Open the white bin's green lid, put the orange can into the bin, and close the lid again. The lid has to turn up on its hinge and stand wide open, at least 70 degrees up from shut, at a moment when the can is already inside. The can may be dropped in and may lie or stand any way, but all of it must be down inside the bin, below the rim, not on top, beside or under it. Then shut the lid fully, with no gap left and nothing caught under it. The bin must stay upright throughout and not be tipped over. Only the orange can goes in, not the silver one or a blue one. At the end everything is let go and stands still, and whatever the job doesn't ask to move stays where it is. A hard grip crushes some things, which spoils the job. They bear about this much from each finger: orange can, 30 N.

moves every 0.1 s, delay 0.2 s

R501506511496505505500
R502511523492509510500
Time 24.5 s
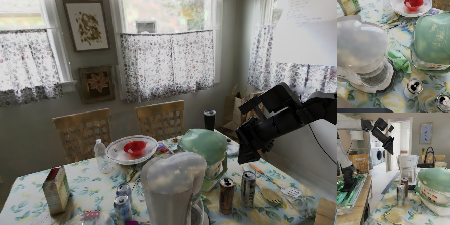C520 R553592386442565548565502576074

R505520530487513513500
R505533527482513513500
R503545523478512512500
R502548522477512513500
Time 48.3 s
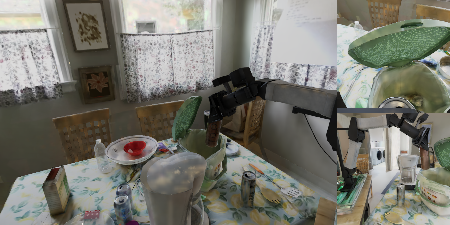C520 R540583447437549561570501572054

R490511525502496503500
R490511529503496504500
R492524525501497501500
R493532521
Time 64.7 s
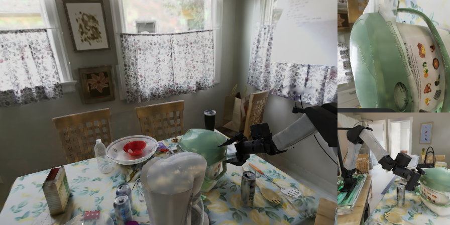C520 R551628449437544564529590467072

hold
hold
hold
R512486493499500499500
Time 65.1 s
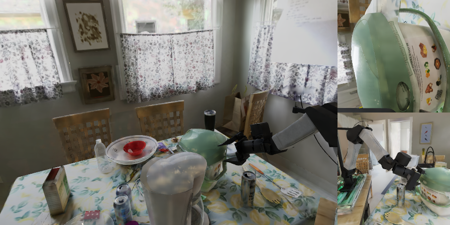C520 R551627449437543564529590468072

R524472485498500497500
R529455482501498494500
R526448480504495492500
R512468486504494494500
R502486494504494497500
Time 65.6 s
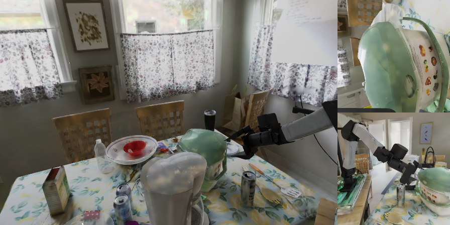C520 R560617445441549564532587463072

R498503497501496499500
R498512495498497499500
R498511496497498499500
R498511496497498500500
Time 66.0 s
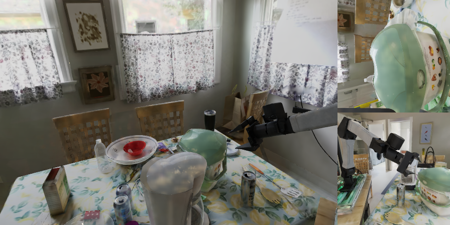C520 R562608444440547565536588469072

R498511497497498500500
R498510498
R499510499
R500510499
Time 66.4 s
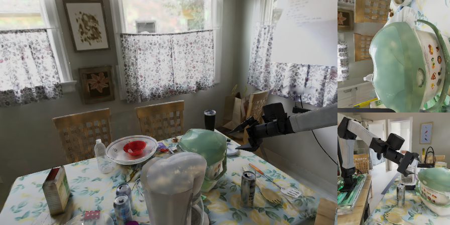C520 R561608443439547564537588470072

R500510500
R500509500
R500507500
R500504500
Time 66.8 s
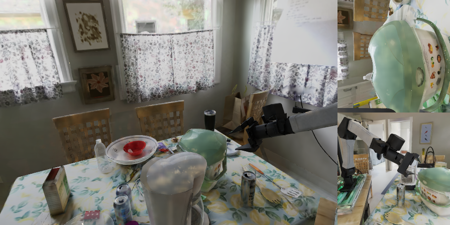C520 R561609443439548563537588469072

R501502499
hold
hold
hold
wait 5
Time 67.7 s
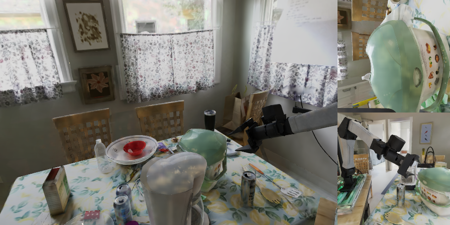C520 R561610443439549562537587468072

hold
hold
hold
hold
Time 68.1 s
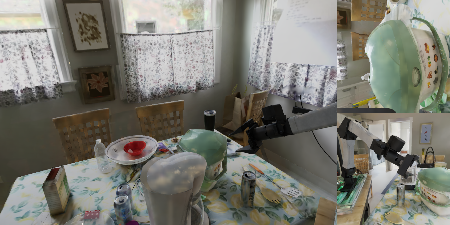C520 R561611443439549562537587468072

hold
hold
hold
hold
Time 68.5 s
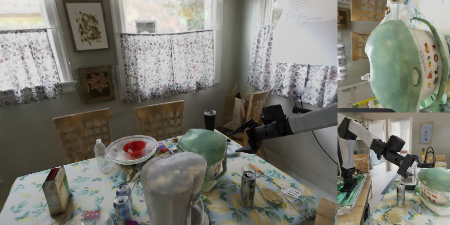C520 R561611443439549562537587468072

done
